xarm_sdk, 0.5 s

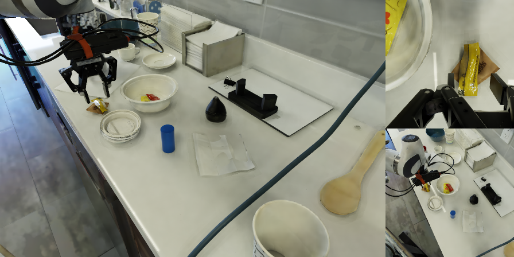R 447 104 36, -3 -3 -100, -92 39 1, 51. Camera 64 -426 406, 67 40 -63, 51 -86 -1
arm.set_servo_cartesian([447.2, 103.5, 35.6, 179.2, -2.1, -113.1])
arm.set_gripper_position(490)

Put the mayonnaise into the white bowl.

arm.set_servo_cartesian([448.0, 103.3, 18.9, 179.7, -0.2, -112.8])
arm.set_gripper_position(488)
